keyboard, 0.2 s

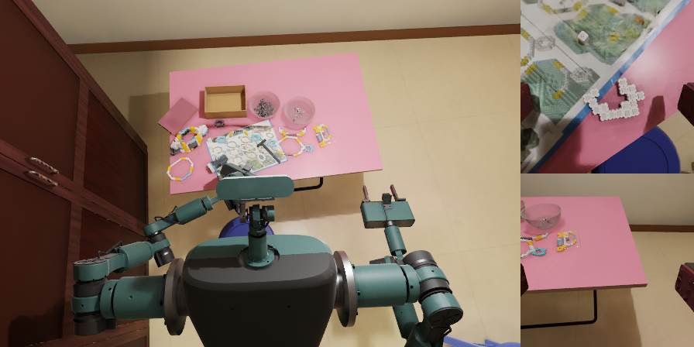R 401 1148 344, -3 36 93, 100 -2 4, 86. L -61 1321 465, 20 89 41, 89 1 -46, 86. Camera 1357, -1 94 33, 100 1 0

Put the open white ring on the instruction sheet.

L> d5 f13 w1 k4 q3 j2
